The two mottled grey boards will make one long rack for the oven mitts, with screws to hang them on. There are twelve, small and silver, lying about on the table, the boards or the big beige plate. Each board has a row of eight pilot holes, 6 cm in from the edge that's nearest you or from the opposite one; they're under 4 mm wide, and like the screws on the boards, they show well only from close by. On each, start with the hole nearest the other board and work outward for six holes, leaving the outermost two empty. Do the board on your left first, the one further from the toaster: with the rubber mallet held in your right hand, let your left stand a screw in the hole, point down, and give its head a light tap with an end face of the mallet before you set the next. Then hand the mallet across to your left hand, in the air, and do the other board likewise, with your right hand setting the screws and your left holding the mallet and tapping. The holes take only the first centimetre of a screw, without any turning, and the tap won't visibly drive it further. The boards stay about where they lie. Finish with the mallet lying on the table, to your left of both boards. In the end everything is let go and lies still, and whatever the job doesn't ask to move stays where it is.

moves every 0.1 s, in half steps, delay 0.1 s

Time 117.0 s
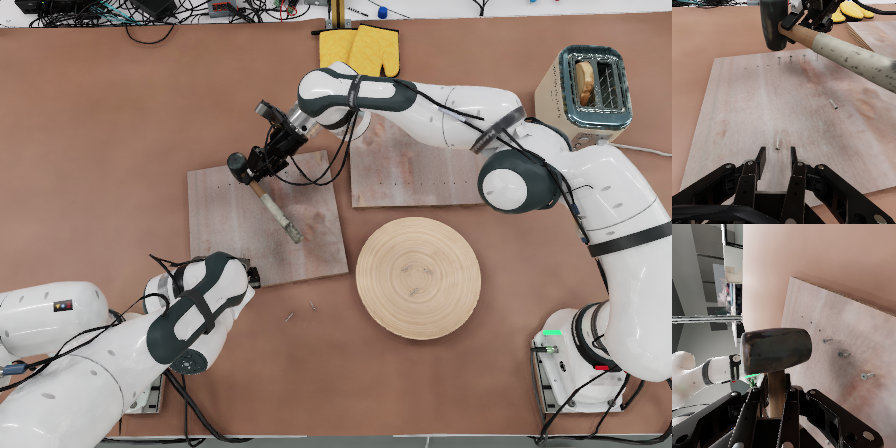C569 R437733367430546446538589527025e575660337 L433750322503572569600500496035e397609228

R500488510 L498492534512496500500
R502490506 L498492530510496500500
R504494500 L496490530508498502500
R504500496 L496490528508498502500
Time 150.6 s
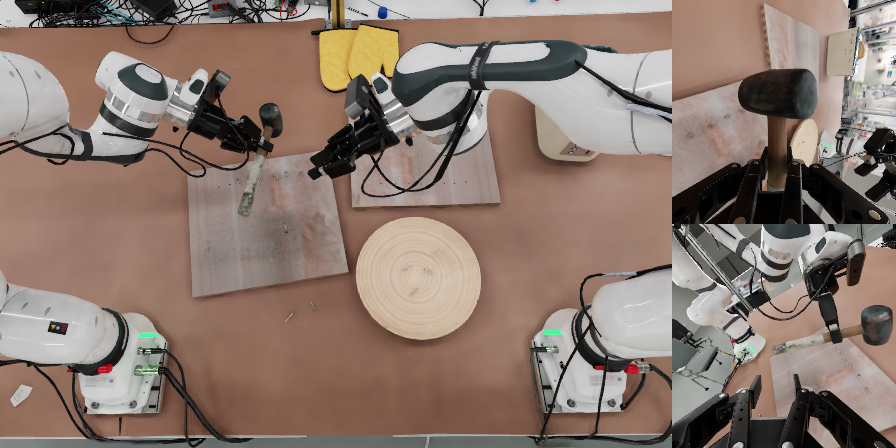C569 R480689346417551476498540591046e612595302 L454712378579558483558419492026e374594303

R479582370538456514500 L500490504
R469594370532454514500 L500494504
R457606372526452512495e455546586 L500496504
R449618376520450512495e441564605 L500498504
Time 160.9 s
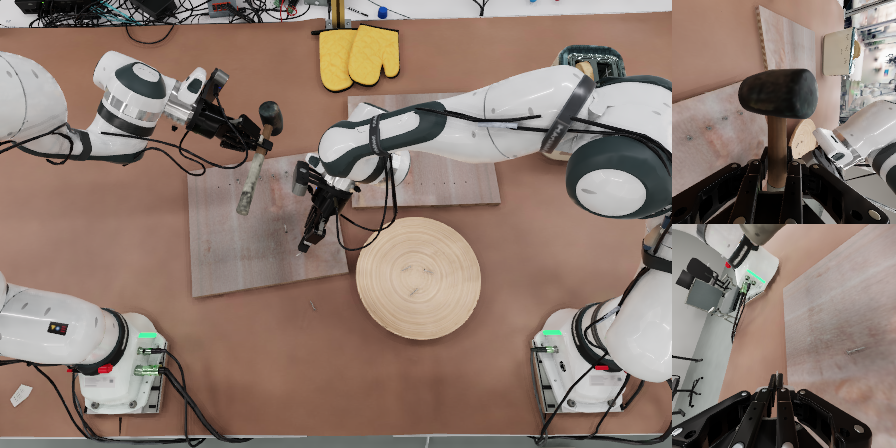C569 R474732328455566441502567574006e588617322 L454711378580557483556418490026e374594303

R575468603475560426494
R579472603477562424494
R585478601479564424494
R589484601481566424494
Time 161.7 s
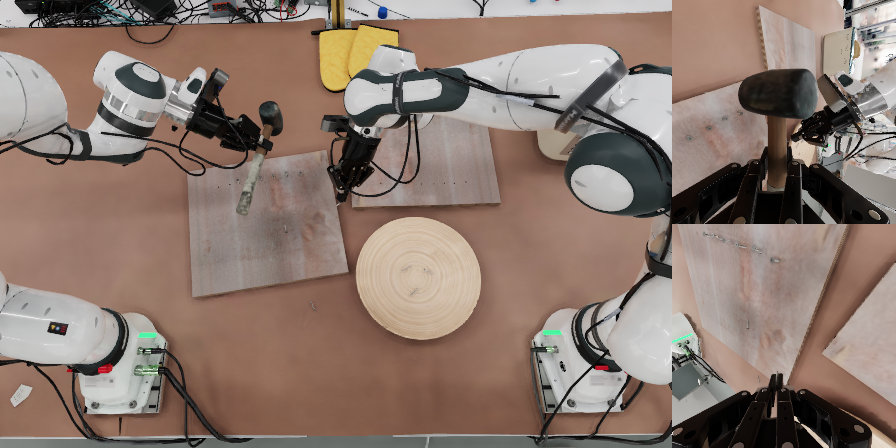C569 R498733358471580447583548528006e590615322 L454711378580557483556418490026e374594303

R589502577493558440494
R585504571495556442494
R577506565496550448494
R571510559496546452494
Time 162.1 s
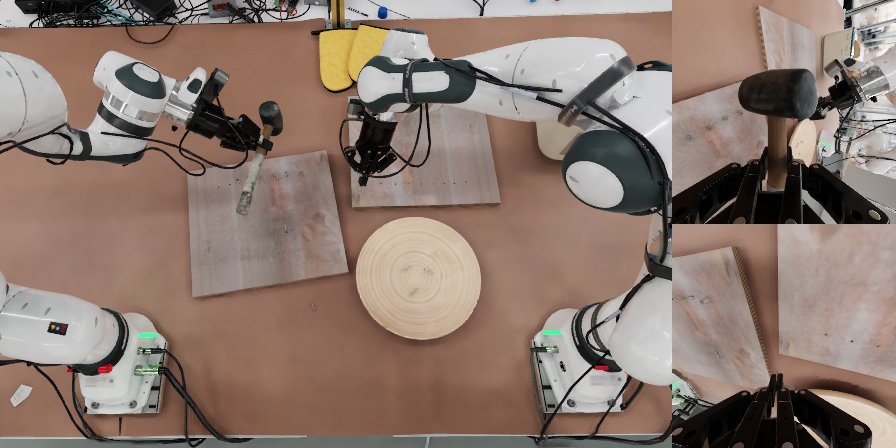C569 R511735369480585451597524500006e591615323 L454711378580557483556418490026e374594303

R562514553496540458494
R554520548496536462494
R542528538498528470494
R532536530498520476494
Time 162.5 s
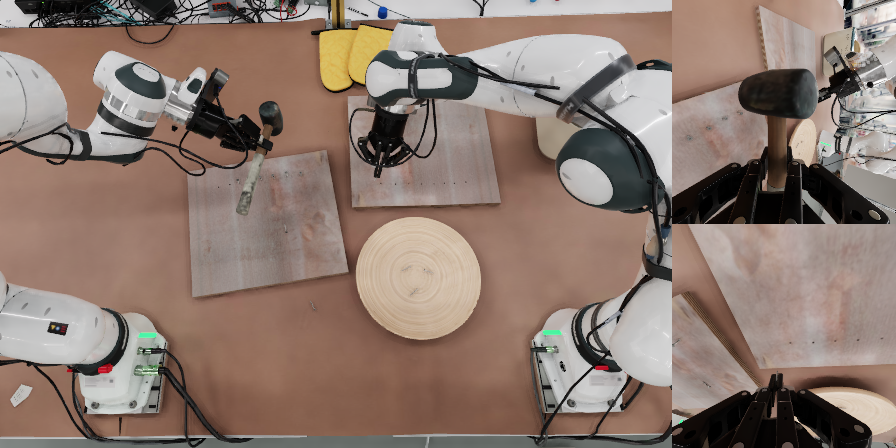C569 R519738375485586452598507482006e590617324 L454711378580557483556418490026e374594303

R520536520500512482494
R512536516502508486494
R508528516502504490494
R506520516504504492494
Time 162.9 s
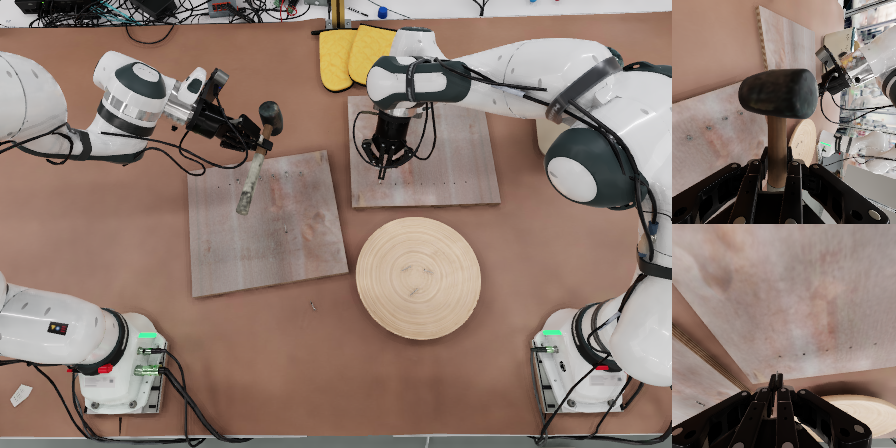C569 R521745375487586451598503478006e589620326 L454711378580557483556418490026e374594303

R504508516504504492494
R504498518504504494494
R504492516504504494494
R504490516504504494494
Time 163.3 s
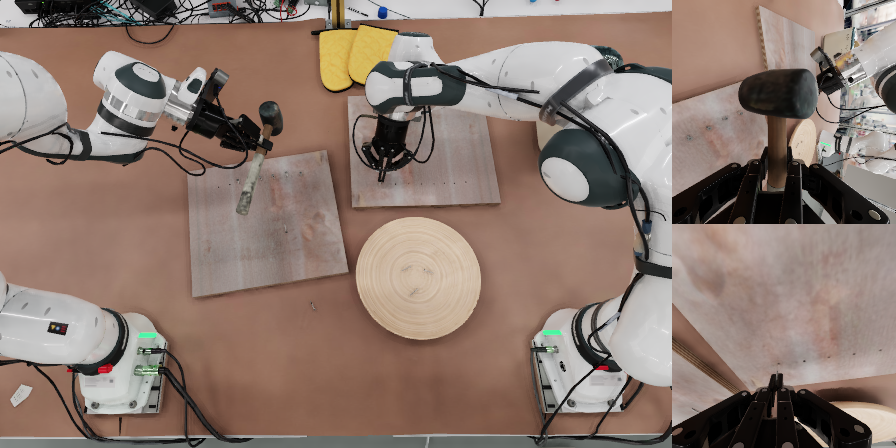C569 R521747376487586451598502478006e588621327 L454711378580557483556418490026e374594303

R504492516504504494494
R506492514504504494494
R506492512504502494494
R504494508
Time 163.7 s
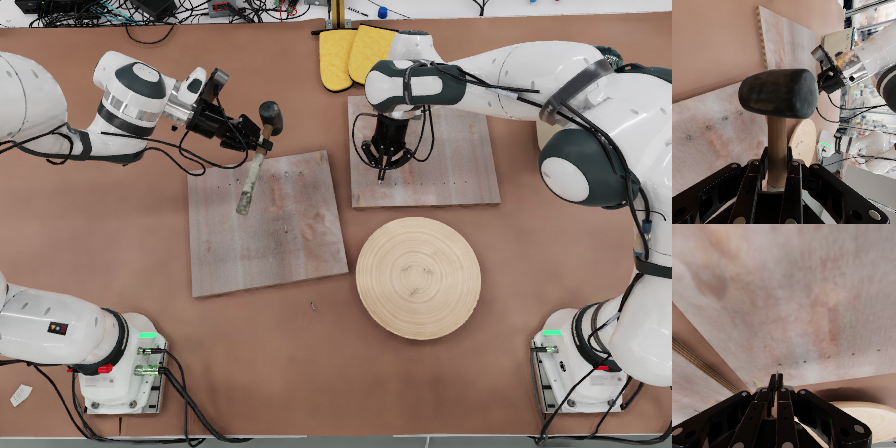C569 R521746377488587452597501477006e588621327 L454711378580557483556418490026e374594303

R504496504
hold
R502498496
R502498496
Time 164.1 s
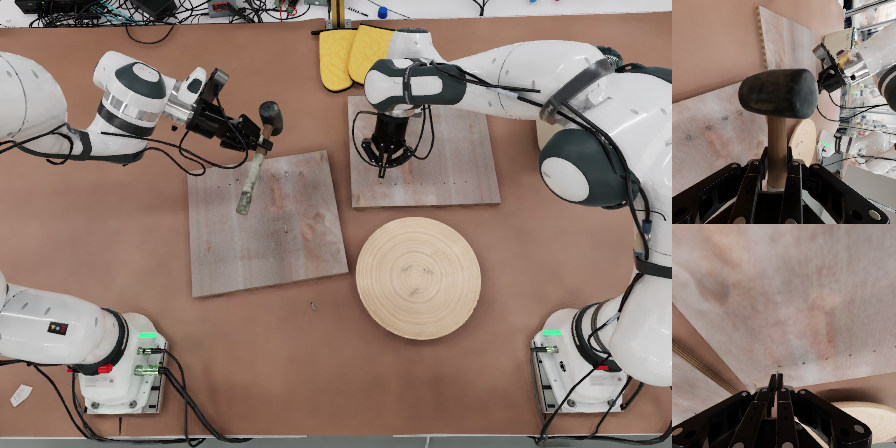C569 R521746378489587453597500477006e588621327 L454711378580557483556418490026e374594303

R502498496
R502498496
R502498496
R502498496
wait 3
R504500496
R508504496
R506504496
R506506498
R502504500
R502504500
hold
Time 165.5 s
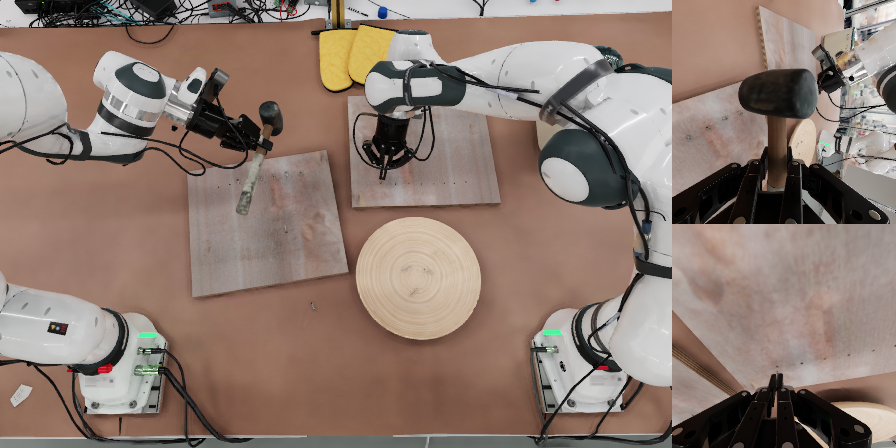C569 R522747377489587452597499477006e588621327 L454711378580557483556418490026e374594303

R500504502
R500504502
R500504504
R500504504
R500504502
R500504502
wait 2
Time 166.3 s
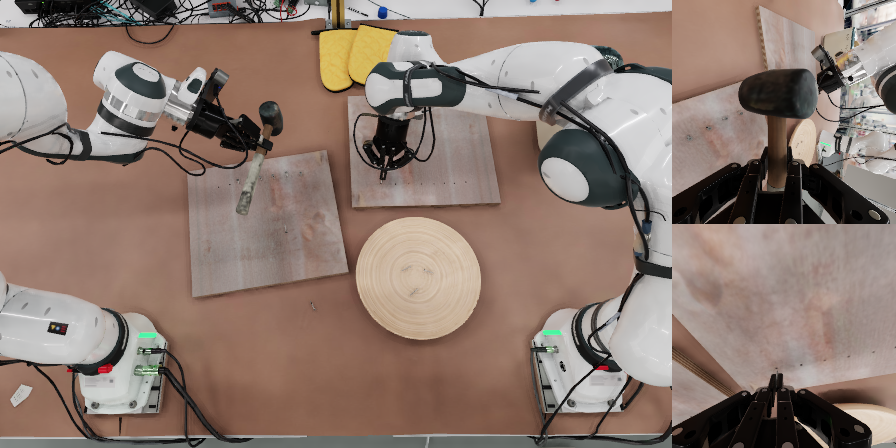C569 R522748377489588453597499476006e588621327 L454711378580557483556418490026e374594303

hold
R498502500
hold
hold
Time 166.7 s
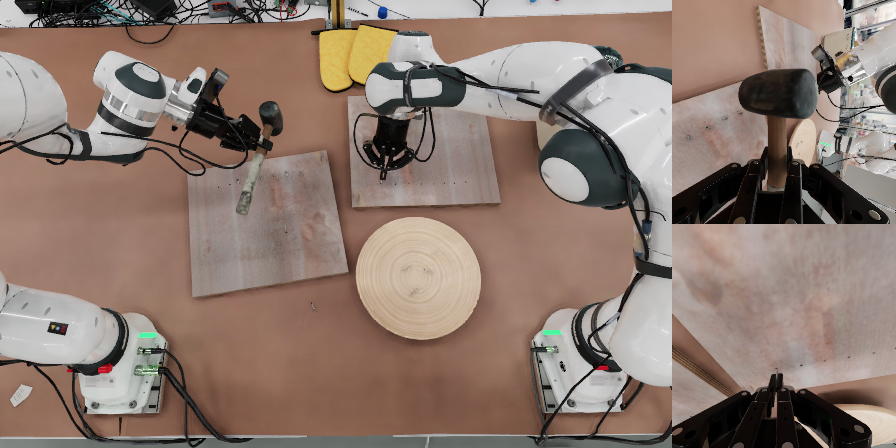C569 R522748377489588453597500477006e588621327 L454711378580557483556418490026e374594303

R498504500
R498504500
R498504500
R498504500
R498504500
R498504500
R498504500
R496504502
R496504502
R496504502
R496502502
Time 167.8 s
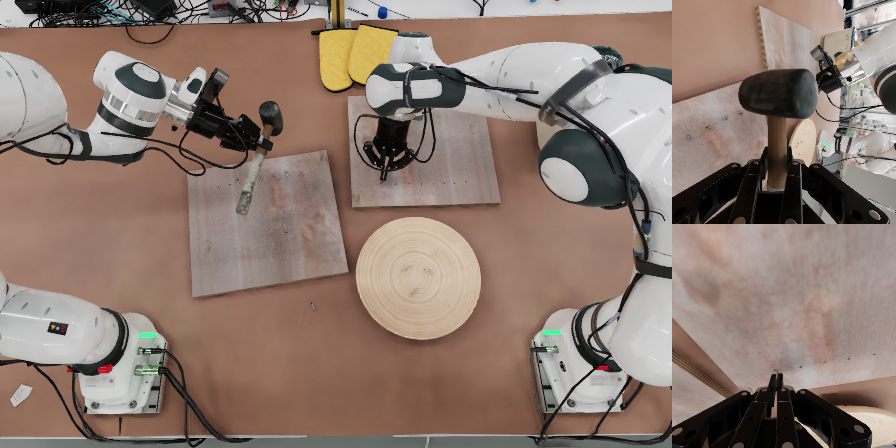C569 R523748377489588453597500477006e588621327 L454711378580557483556418490026e374594303

R496502502
R496504502
R496504502
R496504502
R496508502
R496510502
R496512502
R496516502
R496518500
R496520502
R496520500
R496520500
R496520500
R496520500
R496520500
R496520500
R496520500
R496520500
R496520500
R496520500
R496520500
R496520500
R496520500
R496510502
R496500502
R496492502
R496486502
R496482500
R498476498
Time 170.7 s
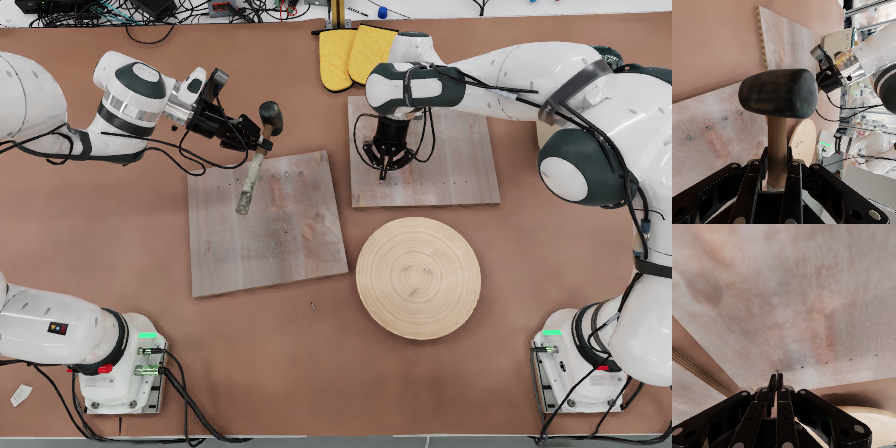C569 R522748378488588453597500477006e588622327 L454711378580557483556418490026e374594303

R500480498
R502482496
R504484494
R504484492
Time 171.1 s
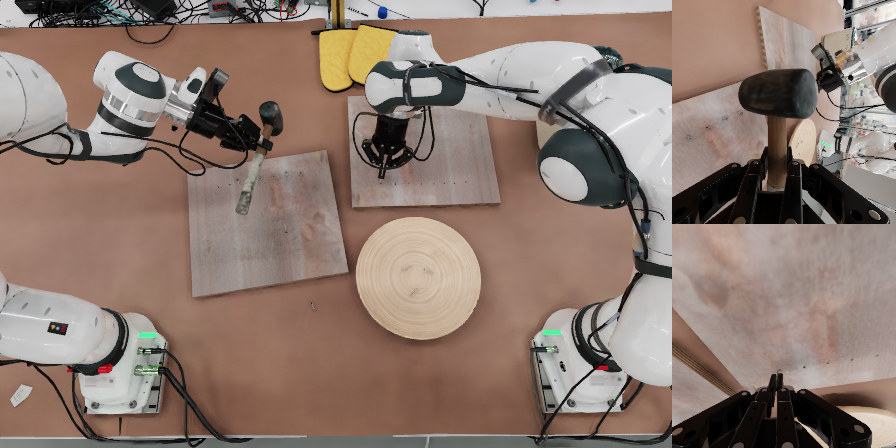C569 R521748378488588453597501477006e588622327 L454711378580557483556418490026e374594303

R504484492
R504484492
R504484492
R504484494
R504486494
R504488496
R504492498
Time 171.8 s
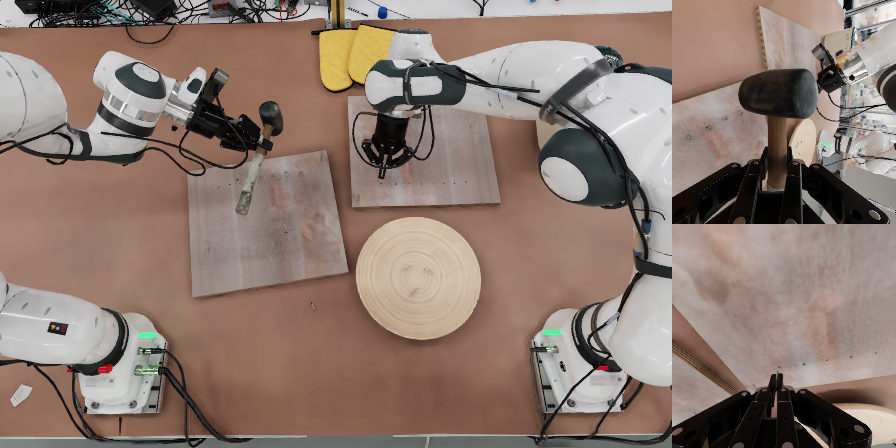C569 R521746378488587453597501477006e588621327 L454711378580557483556418490026e374594303

R504496498
R506500498
R506502498
R506504498
